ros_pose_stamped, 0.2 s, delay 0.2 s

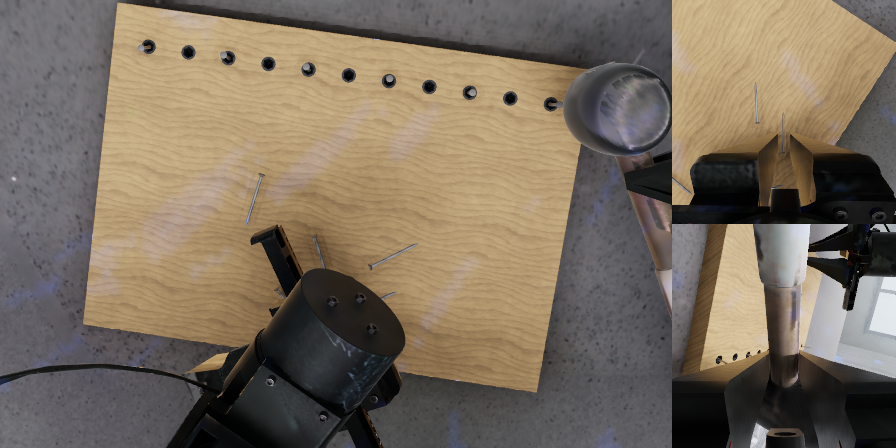R 372 -155 120, -14 87 -47, -16 44 88, 20. L 276 15 50, 12 -29 -95, -92 -39 1, 9. Camera 428 4 708, -14 5 -99, -2 -100 -5
right_pose: {position: {x: 0.3721, y: -0.1548, z: 0.1204}, orientation: {x: 0.107, y: -0.850, z: -0.516, w: 0.020}}
right_gripper: {position: 0.0201}
left_pose: {position: {x: 0.2756, y: 0.0153, z: 0.0501}, orientation: {x: 0.823, y: -0.546, z: 0.129, w: 0.089}}
left_gripper: {position: 0.0095}

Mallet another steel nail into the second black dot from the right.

right_pose: {position: {x: 0.3721, y: -0.1547, z: 0.1206}, orientation: {x: 0.105, y: -0.849, z: -0.517, w: 0.021}}
right_gripper: {position: 0.0000}
left_pose: {position: {x: 0.2753, y: 0.0149, z: 0.0437}, orientation: {x: 0.823, y: -0.546, z: 0.128, w: 0.089}}
left_gripper: {position: 0.0088}
